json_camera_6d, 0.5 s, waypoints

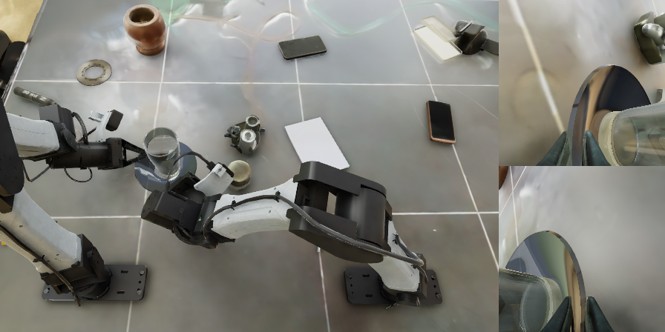R -139 27 759, -20 -51 84, 62 60 51, 11. L -264 -30 780, 74 -4 67, 67 -6 -74, 11. Camera 720, 4 -46 -89
{"right": {"position": [-0.139, 0.027, 0.759], "rotation": [0.760, -0.622, -0.190, 0.617, 0.598, 0.511], "gripper": 0.011}, "left": {"position": [-0.264, -0.030, 0.780], "rotation": [-0.073, -0.997, 0.021, 0.671, -0.064, -0.739], "gripper": 0.011}}

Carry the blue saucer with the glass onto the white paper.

{"right": {"position": [-0.138, 0.026, 0.755], "rotation": [0.763, -0.618, -0.190, 0.613, 0.600, 0.514], "gripper": 0.000}, "left": {"position": [-0.264, -0.032, 0.779], "rotation": [-0.075, -0.997, 0.011, 0.666, -0.059, -0.744], "gripper": 0.000}}
